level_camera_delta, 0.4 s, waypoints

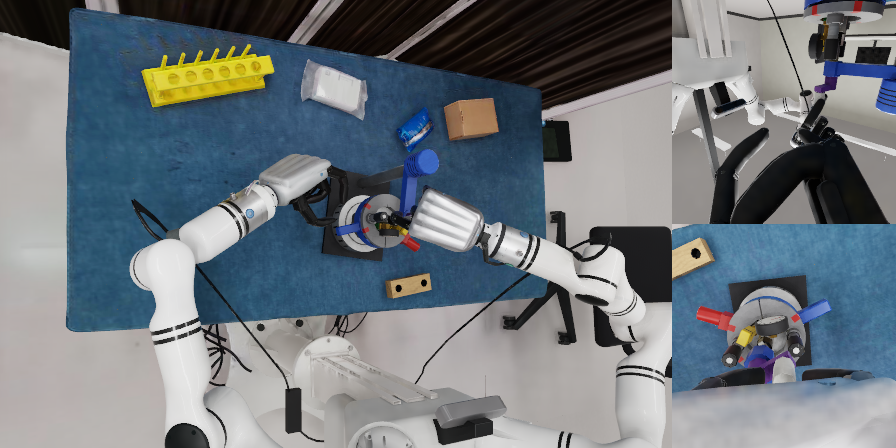R 465 703 64, -1 100 0, -97 0 23, 29, tips -11 97 119, -29 120 145, -26 72 85, -38 80 64, -56 81 57. L 327 708 74, 85 0 -53, 53 2 85, 28, tips 24 95 112, 48 124 136, 41 79 83, 54 82 67, 68 86 54. Camera 967, 42 91 6, 91 -42 0

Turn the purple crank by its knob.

R512467498500500500506t500500499i500499500r500500500 L500500500500500500506t499501499i500498500
